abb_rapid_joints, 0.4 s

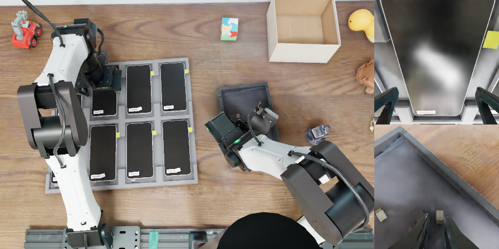R joints 37 100 40 -16 42 71, 299 -172 23, 55 -44 -71, -63 -77 0, 20. L joints 4 134 107 -70 0 1, 421 282 31, -10 -1 -100, 6 -100 0, 92. Camera 18 15 885, 33 1 -94, 0 -100 -2
T_ROB_R: MoveAbsJ [36.9,99.6,39.9,-16.2,42.4,70.5], vmax, fine, tool0;
T_ROB_R: g_MoveTo 19.5;
T_ROB_L: MoveAbsJ [3.6,133.5,107.0,-69.5,0.3,1.2], vmax, fine, tool0;
T_ROB_L: g_MoveTo 91.5;

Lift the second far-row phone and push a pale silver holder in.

T_ROB_R: MoveAbsJ [36.9,99.9,39.4,-16.1,42.4,70.1], vmax, fine, tool0;
T_ROB_R: g_MoveTo 20.0;
T_ROB_L: MoveAbsJ [3.5,134.4,106.4,-69.4,0.2,1.0], vmax, fine, tool0;
T_ROB_L: g_MoveTo 92.0;
